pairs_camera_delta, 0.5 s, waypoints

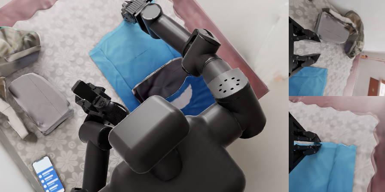R -74 -343 1557, -23 -5 97, 68 71 20, 9. L -235 -13 1363, -52 -25 81, 58 -81 13, 41. Camera 1505, 0 -16 -99

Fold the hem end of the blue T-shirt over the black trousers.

R: position x=+1 y=-2 z=-24 rotation rx=+2.4 ry=+0.7 rz=-0.6 grip=-9 | L: position x=+0 y=+0 z=+0 grip=+1
